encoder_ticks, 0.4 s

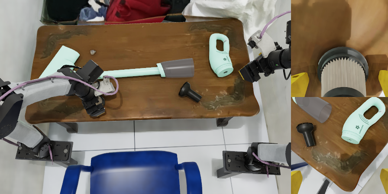R joints 0 77 84 -73 -21 -38, 288 -340 256, 36 36 -86, 69 -73 -1, 92. L joints -38 88 46 -38 4 23, 210 223 29, 9 -16 -98, -87 -49 0, 87. Camera -167 -9 1015, 38 3 -92, 6 -100 0
2053,2929,3002,1213,1811,1611,92,1619,3051,2572,1617,2097,2308,87

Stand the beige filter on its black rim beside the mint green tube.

2053,2929,3002,1213,1811,1611,93,1621,3029,2613,1547,2097,2308,88
